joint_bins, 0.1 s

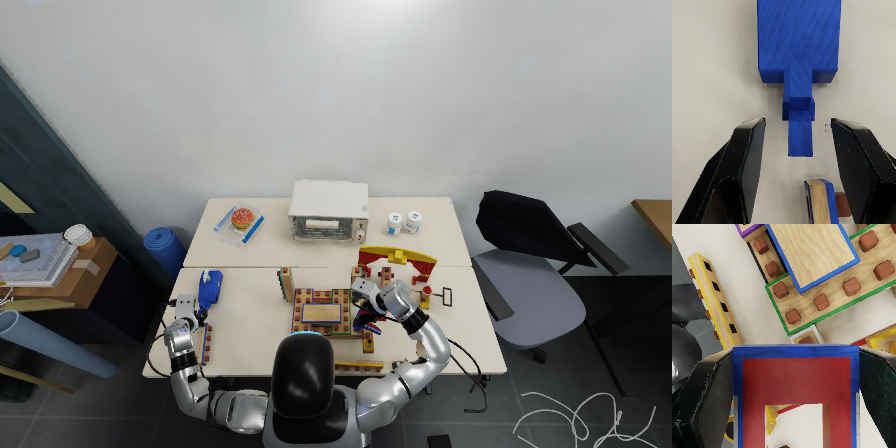R joints -77 -73 36 -11 46 79 72, 254 -128 155, 0 54 -84, 86 -43 -27, 60. L joints -24 64 22 17 -23 60 -34, 314 389 59, 71 2 -71, 2 -100 0, 37. Camera -111 -44 1030, 63 -2 -78, -2 -100 1

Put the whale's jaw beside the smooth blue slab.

124 149 132 132 124 120 120 144 128 128 128 128 128 128 128 115
